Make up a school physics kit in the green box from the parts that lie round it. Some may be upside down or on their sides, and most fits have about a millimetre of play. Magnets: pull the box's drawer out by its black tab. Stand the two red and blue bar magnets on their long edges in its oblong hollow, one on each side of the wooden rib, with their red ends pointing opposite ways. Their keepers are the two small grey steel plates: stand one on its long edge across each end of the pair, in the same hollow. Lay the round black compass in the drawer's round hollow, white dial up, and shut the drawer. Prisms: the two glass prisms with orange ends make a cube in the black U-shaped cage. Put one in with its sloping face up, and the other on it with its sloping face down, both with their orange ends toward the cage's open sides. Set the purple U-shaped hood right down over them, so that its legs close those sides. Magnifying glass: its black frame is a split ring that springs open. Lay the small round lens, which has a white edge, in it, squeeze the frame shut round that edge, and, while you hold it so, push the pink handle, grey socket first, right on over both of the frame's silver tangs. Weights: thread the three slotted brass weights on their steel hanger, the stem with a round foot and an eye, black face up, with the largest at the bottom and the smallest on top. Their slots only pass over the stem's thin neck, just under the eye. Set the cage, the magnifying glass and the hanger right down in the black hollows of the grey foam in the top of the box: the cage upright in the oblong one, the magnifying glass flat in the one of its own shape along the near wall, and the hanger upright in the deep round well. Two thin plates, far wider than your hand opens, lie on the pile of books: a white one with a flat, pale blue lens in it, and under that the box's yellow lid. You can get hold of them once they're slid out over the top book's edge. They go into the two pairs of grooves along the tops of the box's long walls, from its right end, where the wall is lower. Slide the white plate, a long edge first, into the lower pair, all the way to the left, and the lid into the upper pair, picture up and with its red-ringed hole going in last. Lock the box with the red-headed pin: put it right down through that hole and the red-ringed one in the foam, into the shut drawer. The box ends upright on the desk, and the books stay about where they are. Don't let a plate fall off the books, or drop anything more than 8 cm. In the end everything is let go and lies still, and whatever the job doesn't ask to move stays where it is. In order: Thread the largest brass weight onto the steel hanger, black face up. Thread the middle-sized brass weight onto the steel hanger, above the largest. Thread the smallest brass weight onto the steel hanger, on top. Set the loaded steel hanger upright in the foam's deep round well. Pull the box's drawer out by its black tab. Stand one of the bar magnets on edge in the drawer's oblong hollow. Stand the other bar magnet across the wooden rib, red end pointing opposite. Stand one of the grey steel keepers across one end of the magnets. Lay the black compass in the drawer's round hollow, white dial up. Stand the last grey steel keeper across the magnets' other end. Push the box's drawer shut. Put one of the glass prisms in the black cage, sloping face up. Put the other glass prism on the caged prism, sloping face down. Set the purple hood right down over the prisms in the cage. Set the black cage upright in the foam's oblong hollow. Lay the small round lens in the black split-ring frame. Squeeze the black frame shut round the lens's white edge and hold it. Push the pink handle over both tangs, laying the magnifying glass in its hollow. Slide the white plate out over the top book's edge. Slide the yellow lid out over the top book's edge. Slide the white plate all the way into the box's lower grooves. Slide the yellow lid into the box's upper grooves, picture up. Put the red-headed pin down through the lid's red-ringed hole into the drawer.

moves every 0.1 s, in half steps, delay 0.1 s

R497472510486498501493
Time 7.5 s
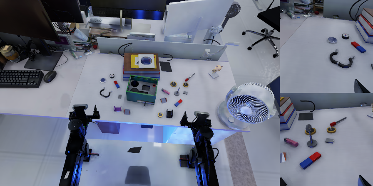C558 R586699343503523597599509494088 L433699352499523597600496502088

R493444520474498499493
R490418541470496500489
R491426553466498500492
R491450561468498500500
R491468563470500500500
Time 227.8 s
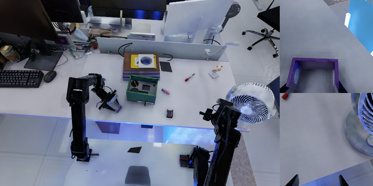C558 R606678331528570565592500460044 L472726360568557454444500417046

L500500500500500500518
L500500500500500500512
hold
hold
hold
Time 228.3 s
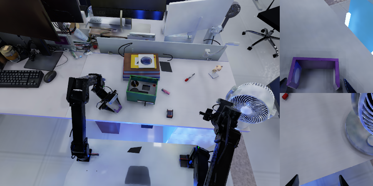C558 R606678331528570565592500460044 L472726360568557455444501417063

hold
R472510507502492502500 L488482503500492500500
R445520513504482502500 L476464507498486502500
R450520511504486502500 L476460509498486502500
R452518510506488502500 L484470503498480502500
R443520515506486502500 L486478499498474502500
R437522515506484502500 L488480501500472500500
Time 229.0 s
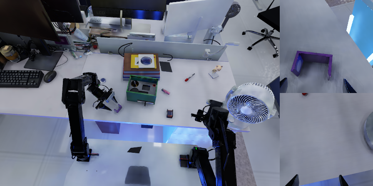C558 R594682334518569571597502474044 L468721360572558461453499412063

R439522515508486502507 L484482505500472500500
R437520517510486503507 L486482505500470502500
R439518517508486504500 L486482505500470502500
R439518517508484504500 L488482507500470500500
R435520517508484502500 L486482505500470500500
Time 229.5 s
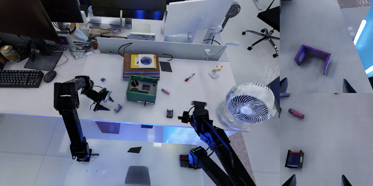C558 R576688338502565576600505493050 L464717359578559479476497403063

R435520517508484502500 L486482505500472502500
R435520519510484503500 L486482507500472502500
R433518519510482503500 L486482505500470500500
R433516519508482504500 L484482505500470500500
R433516519510482503507 L484482507500470500500
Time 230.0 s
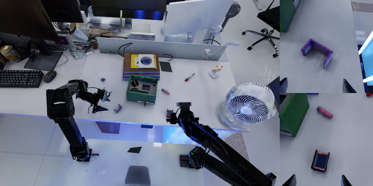C558 R560694341489562577599506510050 L460714359579561494496496400063

R431518518510480503507 L486482507502470500500
R431518518510480501500 L486482507502472500500
R429516518510480501500 L484482507500472500500
R427516518510478503500 L484482505500470500500
R429514516508478504500 L484482505500470500500
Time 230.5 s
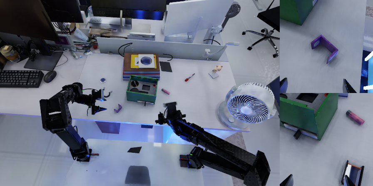C558 R542700345474558577596506527057 L456710358577563513520495402063

R425514516508478504506 L482482507502470502500
R423516516508476504506 L482482507502470502500
R425514516510476505500 L480484507500472504500
R423510516510476505500 L478484507500472504500
R421508514510476505500 L478486505500470504500
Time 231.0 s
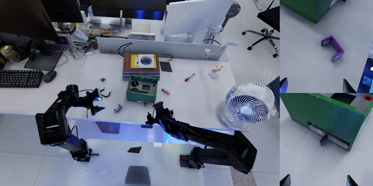C558 R525706348460555574589505544062 L453706358571564529541495409063

R423508514510476505500 L480486505500470504500
R425510514510476505500 L478484507500470504500
R423510514510476505500 L476484507500470504500
R423510512510476505500 L476484507502470502500
R423510512510476505500 L478484505502470502500
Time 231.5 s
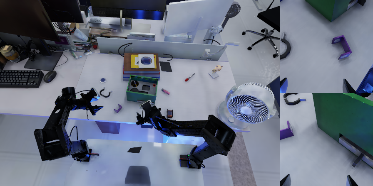C558 R510711352448551568581504559062 L449703357563566541559494419063

R423512512508474506500 L478484507502470504500
R424512510508474504500 L476484507500470504500
R424512510508476504500 L476482507500470504500
R424514510510476503500 L476482505502470504500
R426514508508476504500 L476482507502470504500
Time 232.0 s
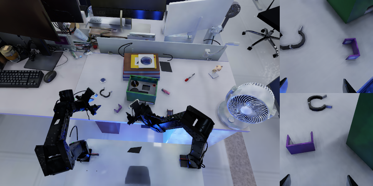C558 R492716355435546560569503573062 L445700357551568553575495435063

R428512508508476504500 L474480507502468504500
R434510505508478504500 L474480507502466504500
R450508503506482504500 L478482507502472504500
R474500497504488502500 L474480505502468504500
R490494497502494502500 L470476504502460504500
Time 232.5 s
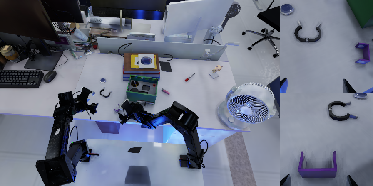C558 R478721358426543551557500582062 L441697356536570562588496453063

R496494498 L476482505502472504500
R498496498 L476486505500474502500
R498496498 L478482505502472504500
R498496498 L476476507504470504500
L482478509504480504500
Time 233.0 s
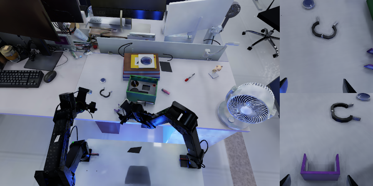C558 R477720357425543550556500583062 L436695355520572567596498473063

L482482509504482502500
L482480507504482504500
L480476507506478504500
L480476507506478504500
L482480507504482504500
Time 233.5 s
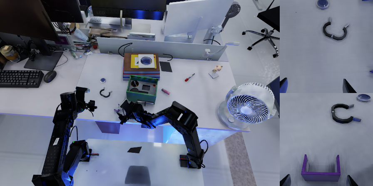C558 R477720357425542550556500583062 L434693355510572568599499487063

L488484509504488502500
L493486510506494502500
L495486510506496502500
L493486510506496502500
L493486510506496502500
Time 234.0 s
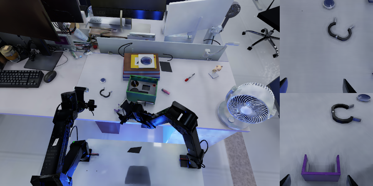C558 R477720357425542550556500583062 L433692355506573568600499492063

L497488510506498502500
L498492506
L498496504
hold
hold
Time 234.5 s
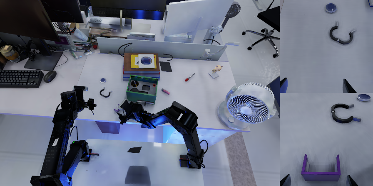C558 R477720357425542550556500583062 L432690356505571570600500493063

hold
hold
R496508504
R492514508
R491518511
R492518508
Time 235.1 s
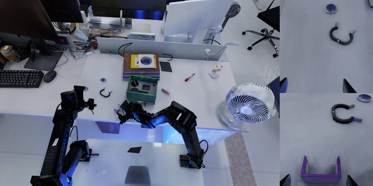C558 R476721358424542550555500583062 L432690356505571570600500493063

R492514508
R492514508
R492516508
R494516506
R496512504
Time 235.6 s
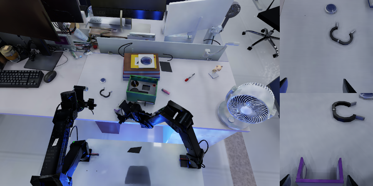C558 R474724359424542550555500583062 L432690356505571570600500493063

R498506504
R500504504
R500504504
R500504504500500498476
R500506502500500498476
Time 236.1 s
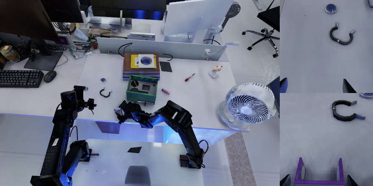C558 R474724360424542550555500583057 L432690356505571570600500493063

R500506500500500498486
R502506500500500498492
R502506500500500498492
R502506500500500498492
R502506500
R502506500
R502506500
R502504498
R502504498
R502504498
R502504498
R502504498
R502504498
R502504498
R502504498
R502504498
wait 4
R512474497498502494490
R522444497497502488490
